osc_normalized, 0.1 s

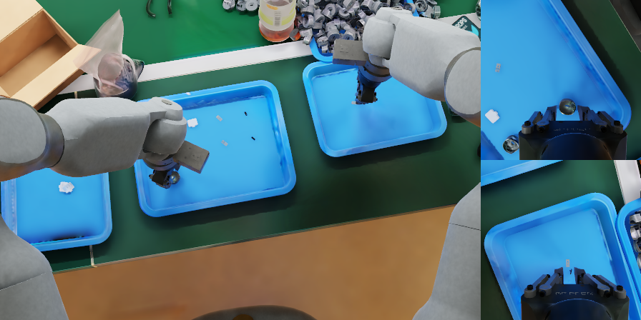R 556 -306 36, 4 -1 -100, 97 -25 4, 18. L 435 114 16, 0 1 -100, -86 52 1, 36. Camera 90 12 1250, 28 -3 -96, -12 -99 0

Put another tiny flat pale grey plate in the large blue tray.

[0.003, 0.004, -0.044, 0.000, 0.000, 0.000, 0.63, 0.008, 0.000, 0.004, 0.001, -0.004, -0.005, 0.23]
